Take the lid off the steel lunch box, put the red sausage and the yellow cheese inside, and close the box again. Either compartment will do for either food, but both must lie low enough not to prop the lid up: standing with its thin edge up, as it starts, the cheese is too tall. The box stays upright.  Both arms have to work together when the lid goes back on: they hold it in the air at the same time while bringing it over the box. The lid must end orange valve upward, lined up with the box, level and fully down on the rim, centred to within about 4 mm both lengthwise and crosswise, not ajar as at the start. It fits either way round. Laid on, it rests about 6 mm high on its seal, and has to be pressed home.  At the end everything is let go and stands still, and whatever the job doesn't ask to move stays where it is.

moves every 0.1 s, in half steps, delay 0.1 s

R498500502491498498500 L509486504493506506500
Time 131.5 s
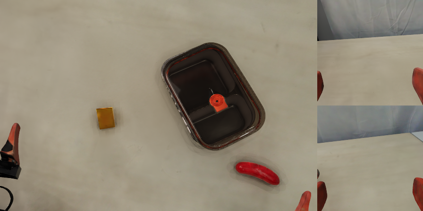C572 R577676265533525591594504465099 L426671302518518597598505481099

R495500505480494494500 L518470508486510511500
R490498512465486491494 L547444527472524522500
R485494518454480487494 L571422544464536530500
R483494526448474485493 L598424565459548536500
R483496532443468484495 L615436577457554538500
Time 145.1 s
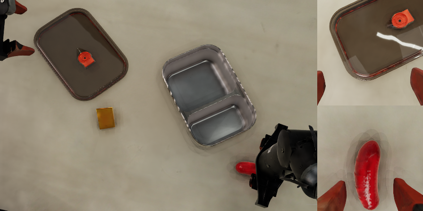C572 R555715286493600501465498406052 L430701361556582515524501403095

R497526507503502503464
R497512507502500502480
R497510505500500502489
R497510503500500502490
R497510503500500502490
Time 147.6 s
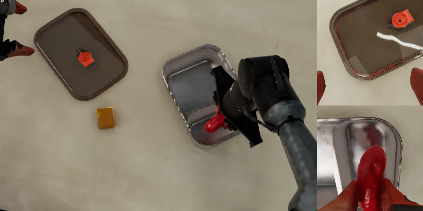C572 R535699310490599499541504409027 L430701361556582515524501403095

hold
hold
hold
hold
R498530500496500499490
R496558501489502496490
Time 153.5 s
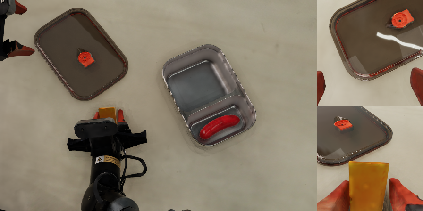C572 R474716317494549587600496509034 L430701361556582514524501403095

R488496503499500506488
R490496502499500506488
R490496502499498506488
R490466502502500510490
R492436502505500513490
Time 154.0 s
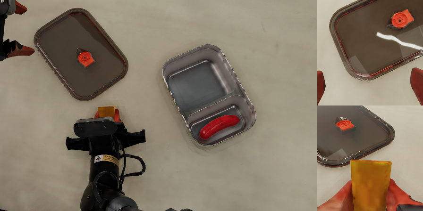C572 R474716317493549587600498509034 L430701361556582514524501403095

R489396505510496518490
R487372505513492520490
R458366513514468509490
R427364522516444499490
R408368520524422478490
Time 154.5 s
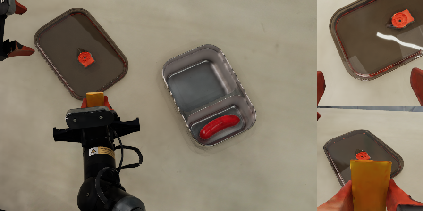C572 R466693319476542588597507523034 L430701361556582514524501403095

R401364513532410467490
R420384501536408451490
R441406494538410441490
R477444491538418428490
R502470491538424422490
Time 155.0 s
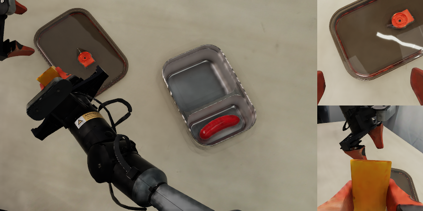C572 R452675322440539570567476570034 L430701361556582514524501403095

R536498496535432415490
R560516501532438411490
R593532513527444406490
R615544522523450401490
R635548528516458402490
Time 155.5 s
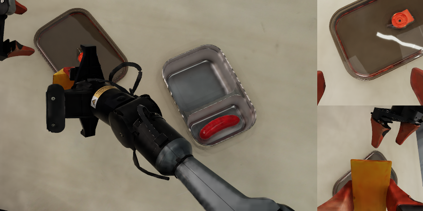C572 R466680324446568549492438578034 L430701361556582514524501403095

R646550532510464406490
R654554532501472410490
R656558531495476413490
R660554529490482416490
R663546524488484419490
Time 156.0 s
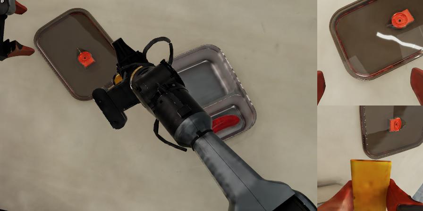C572 R497690331487590542442459570034 L430701361556582514524501403095

R656532519486488425490
R647520515485492432490
R613508510487494448490
R581502505490496461490
R543498501493498479490
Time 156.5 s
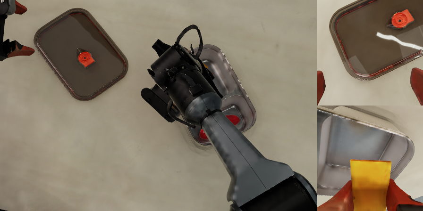C572 R524694335525590535427494568034 L430701361556582514524501403095

R520498498496500491490
R507498496
R505500497
R503500497
R503500497
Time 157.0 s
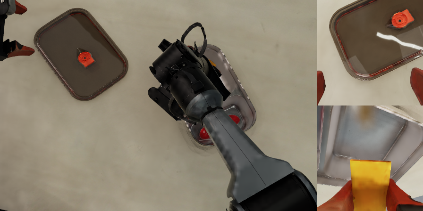C572 R526694335527590534427497568034 L430701361556582514524501403095

R503500497
hold
hold
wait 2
R503522503496498499490
R504546507491498498490
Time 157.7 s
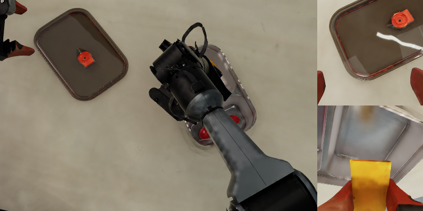C572 R526694335528590533426498568034 L430701361556582514524501403095

R506564509491498498490
R505572511494498499490
R501570512
R500568510
R504560507
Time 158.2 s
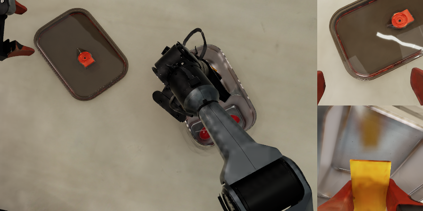C572 R528706336530591529426503567034 L430701361556582514524501403095

R503550505
R503532503502502502518
R500516502502502502518
R500508500500500502512
R500508498
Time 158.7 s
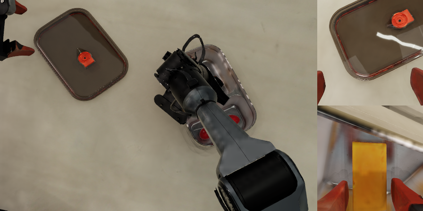C572 R529713337530591529425503567050 L430701361556582514524501403095

R500508498
R498506498
R497506497
R496476493
R494446491
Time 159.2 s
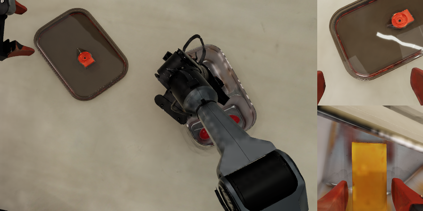C572 R529713338529591529425503566050 L430701361556582514524501403095

R489414488502502502500
R485388487507502503500
R454398485512520526500
R425420484515538552500
R401452489511556571506
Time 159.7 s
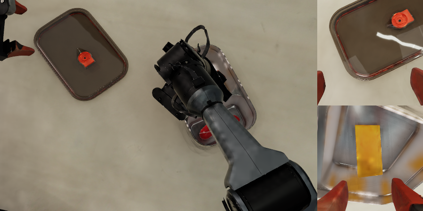C572 R525699335523593530433493574050 L430701361556582514524501403095

R389474496506566583506
R382488505500572584507
R383490509494574585505
R391496516487578583506
R396502523481578580500
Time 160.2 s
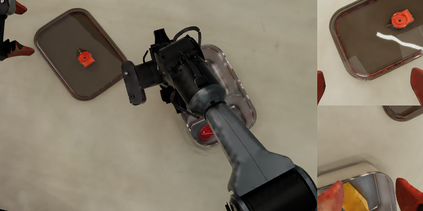C572 R503699333485595526488472595061 L430701361556582514524501403095

R406506529476580577505
R411508532473580573500
R429504532474566561500
R443500531478554550500
R466492522488532531500
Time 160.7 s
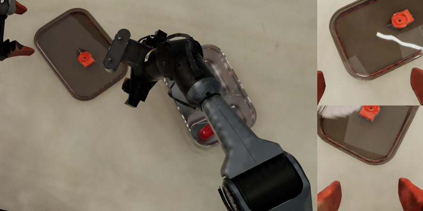C572 R488704336459588523542495591066 L430701361556582514524501403095

R481486516498516517500
R488484511502506508500
R492484510503504505500
R492486510503502505500
R492484510
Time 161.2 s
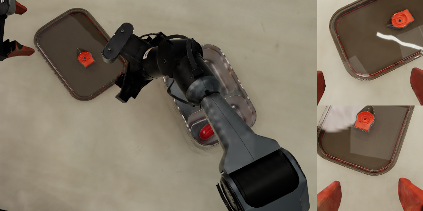C572 R486704338454586524551503586066 L430701361556582514524501403095

R495488507
R497492505
R498496502
hold
hold
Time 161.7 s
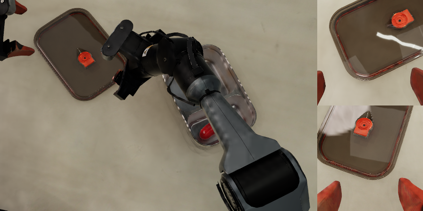C572 R485703339453585525552503586066 L430701361556582514524501403095

hold
R498518500494500489500 L498520498492500512500
R496536499486498481500 L495538497487498523500
R503560495479502468500 L488560503482496539500
R512578487475504460500 L485570514484496550500
R511578483479504468500 L487566517492496539500
R509570484487502480500 L492560518499496525500
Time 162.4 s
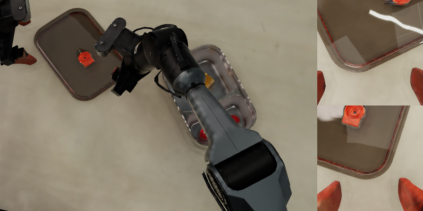C572 R485711341466592519554503584066 L429712359538592504524494403095

R503564487494498489500 L496554517503496512500
R502562491497498495500 L495552515505496505500
R500548492 L498536511
R500534492 L500520508
R494520491497496497500 L505516505
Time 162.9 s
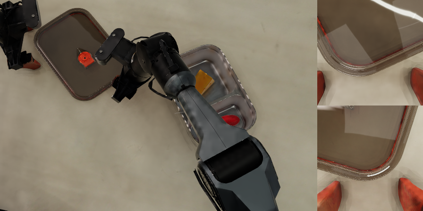C572 R486720340471594516555503583066 L428720361532595503525495403095

R492516492497496495500 L509514504
R488516492497496495500 L515514505
R488516492497496495500 L521512504
R486516491495498495500 L527514500
R482516492495498495500 L530514496
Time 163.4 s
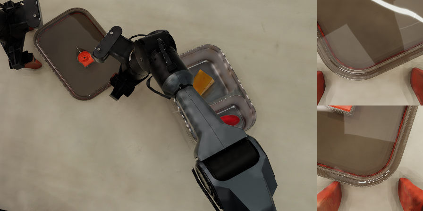C572 R484720342470594517555502584066 L430720361531595504524496403095

R479516490495498495489 L529514492500498500491
R481516490495498495489 L530514487500498500491
R482516492497498497490 L530516487498502500491
R485516497500500498495 L532516487498506498495
R483516498 L530516487496506499500
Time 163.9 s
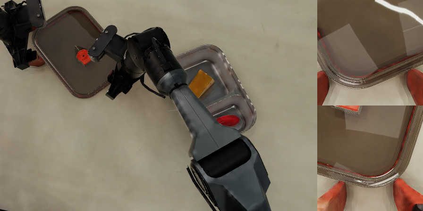C572 R483720341473595514554503584053 L430719361530595507529498404086

R483516496 L530516485496506499500
R483516496 L530516485496506499500
R483516496 L530516485496506499500
R483516496 L530516485496506499500
R483516496 L530516485496506499500
R483516496 L530516485496506499500
R483516496 L530516485496506499500
R457464499510496510500 L544490476492510492500
R433412502519492520500 L558464465488516484500
R439386501522492524500 L560434464489518478500
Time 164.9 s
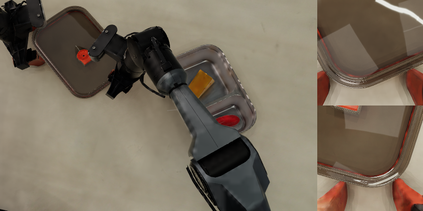C572 R483719341473595514554503584052 L430719361530595507529498404085

R445362502524494527500 L562404464492520471500
R460354496524494527500 L581390460492522473500
R475360489524494524500 L597388454493522475500
R505386476520498518500 L624410438490526482500
R528408467519502514500 L642432428489528486500
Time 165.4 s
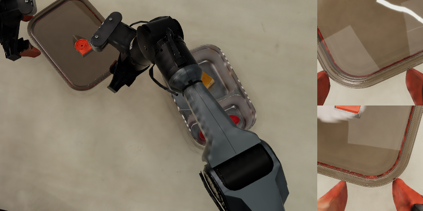C572 R487700339467592519555503583052 L435701359539592507526496404084

R549434461517504513500 L660454424490528490500
R559450459517506511500 L665470423492528492500
R565460459517506511500 L667480419492528493500
R566466463519506510500 L667484419494528493500
R568468465518506508500 L665484421496526493500
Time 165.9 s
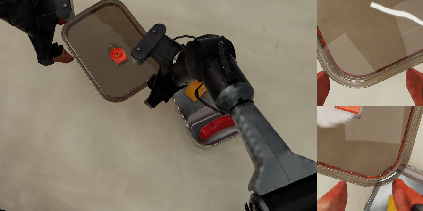C572 R507695328468593521561503579052 L456696353540592504519496402084

R570468466518506508500 L665480423496526493500
R573470468518506506500 L665484421496526493500
R577470467518506506500 L665486419495526495500
R579472468518506506500 L665484419497526495500
R581474468517506504500 L667484419496524493500
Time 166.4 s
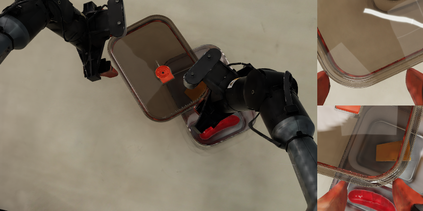C572 R532695315470592524568503574052 L484696343539592500510496401084

R571476468515504505500 L656484417496524493500
R561478470513504503500 L646484417496524493500
R542478478511502504500 L625482424496522493500
R530480485511500504500 L609482429494522493500
R509480494510500506500 L590482435494520493500
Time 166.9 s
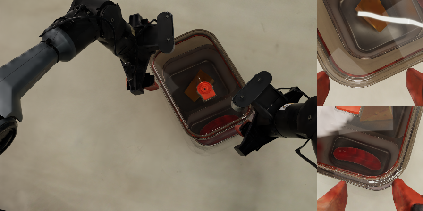C572 R549694306471592527571502570052 L502696337539592498504496400084

R496480501510498506500 L575484439495518495500
R483482506508496507500 L561484442495518495500
R475482507507496505500 L553484443494516493500
R471482508507496505500 L549482444496518493500
R471482508508496507500 L550482446496518493500
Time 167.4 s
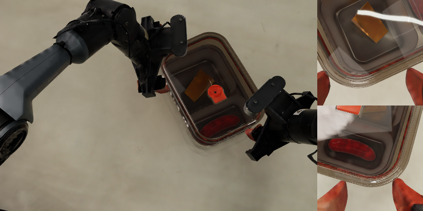C572 R552694305471592528572501569052 L506696336538592498503496400084

R471482508508496507500 L550482446496518493500
R471482508507496505500 L550482446496518493500
R471482508507496505500 L550482446496518493500
R471484508507496505500 L550482446496518493500
R469500509505496505500 L552496439494518491500
R465516508505494505500 L555508435494520491500
R462526506505492505500 L554516437496520491500
R463532508505492503500 L554518439496520491500
R465528510503492503500 L555512443497520488500
R467526509503490503500 L557506443497520488500
R467524507503490503500 L557510443498520490500
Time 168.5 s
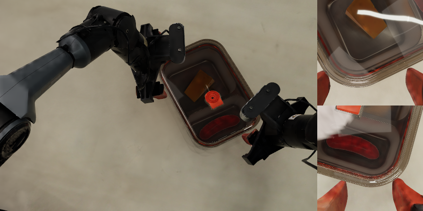C572 R552700304471592526571502570052 L505702335537593497503495400084

R466524505503490503500 L555516441496520491500
R466514505503490503500 L555508441494518491500
R466504503503490503500 L553506441494518493500
R464496506503488503500 L552504439492518493500
R464496504503488503500 L550504438492518493500
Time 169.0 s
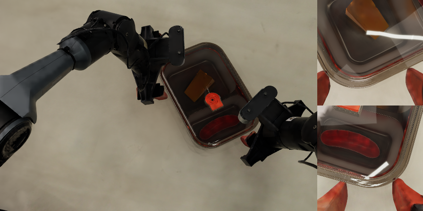C572 R552705304471592526572503570052 L505704335539592498502497400084

R464494504503490503500 L550504438492518493500
R464494506505488503500 L550504438492518493500
R464494506505490503500 L550504438492518493500
R464494506505488503500 L550504438493518495500
R472494502503490503506 L541502446493516495500
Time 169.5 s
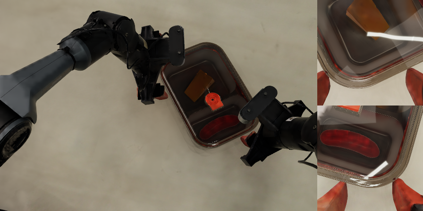C572 R552705304471592526572503570052 L506704336539592498502497400084

R480496500502492502506 L535502454493514495500
R487496499500496502510 L528502461495512497507
R495498497500498502507 L522502469495510497507
R503498493500498500507 L514502479498506498508
R510498490500500500505 L506496490500504498505
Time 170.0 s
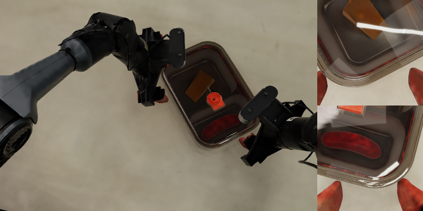C572 R552705304471592526572503569065 L506705334539592497501496400093

R511490485 L500494500500500498507
R513484483 L492494508502498500505
R506464482 L484486512
R500448482496494501500 L478480511
R480456504496494501500 L482452512
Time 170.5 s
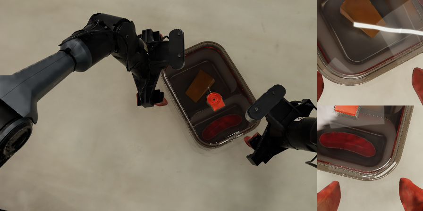C572 R555701304472592529573501569068 L505705334539592496501495400098

R463472528498494502500 L492428508
R448490542498494502493 L530436508503498495481
R436506545498492502493 L562454511505496493481
R442516535497494503494 L580478509504494491471
R451522529498494502500 L588498501503496493480
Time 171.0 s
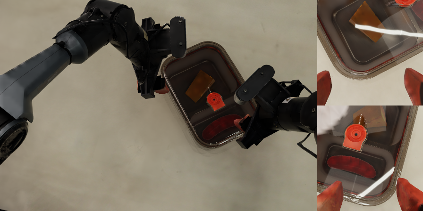C572 R547696312469591529570501571061 L508697336540591497502496400075

R469528517 L564514500501498496490
R481534506 L537522502
R490538492494498499500 L512532499500498500500
R494544481489496498500 L502536502498498502500
R494548471485496499500 L497542497497498505500
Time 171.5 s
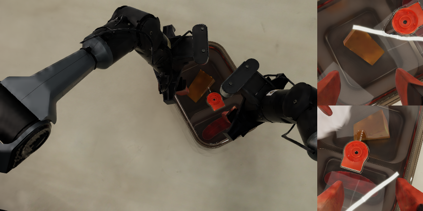C572 R543700316468590529570502571060 L517701334540591495501494400061

R495548468485494499500 L492552493495500507500
R495544466485494499500 L488556492493500508500
R494544464485494499500 L486560491492500510500
R493536469487496499500 L486556491494500510500
R495536468485496499500 L488556490494500510500
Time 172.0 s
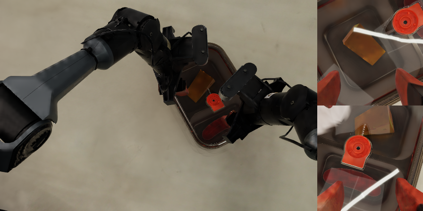C572 R543703315468591527570503572060 L517703334540591495502494400061

R495536468485496499500 L488556490494500510500
R495536468485496499500 L486556491494500510500
R495536468485496499500 L486556491494500510500
R495536468485496499500 L486556491494500510500
R495536468485496499500 L486556491494500510500
R495536468485496499500 L486556491494500510500
R495536468485496499500 L486556491494500510500
R495536468485496499500 L486556491492500510500
R497514478490498500500 L490530494495500507500
R497492488496498499500 L495504497497500505500
R512472481498498502500 L488480501498500498507
R527452476503498505500 L483456506502500491507
R550438456510496510506 L465436508504498483523
R562436435514492515506 L452420513507496474520
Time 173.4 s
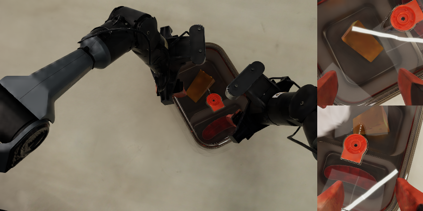C572 R546698314467590529570503571061 L514701334541591494502492400071

R548452430512490516506 L450424513508494472522
R531462438511490514500 L456432516511492473514
R509480459506492509500 L476454513508494482507
R496492474501494504500 L494472511508496488500
R490500482497496503500 L502482510507498494500
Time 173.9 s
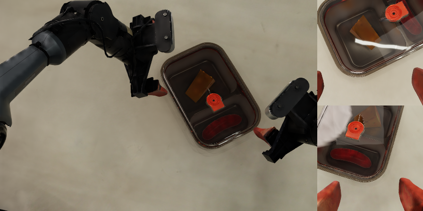C572 R556688306460584538569500572067 L505690334553585496504493400098

R490504482497496503500 L504486509505498495500
R490504484497496503500 L504486509505498495500
R490504484497496503500 L504486509505498497500
R493502487 L504486507505498497500
R494502493 L501490506
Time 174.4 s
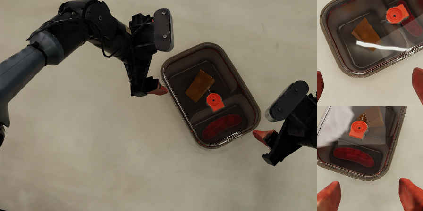C572 R555689304459584537568501573067 L505689335554584498504495400098

R497502497 L503494503
L502498500
L500500500
hold
hold
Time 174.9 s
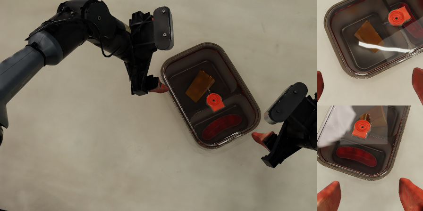C572 R555689304458584536568502574067 L505688335555584499505496400098

hold
hold
hold
hold
hold
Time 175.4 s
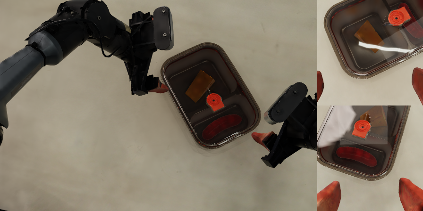C572 R555689304458584536568502574067 L505688335555584499505496400098

hold
hold
hold
hold
hold
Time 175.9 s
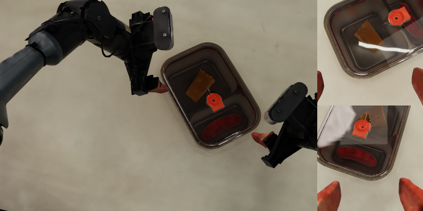C572 R555689304458584536568502574067 L505688335555584499505496400098

done
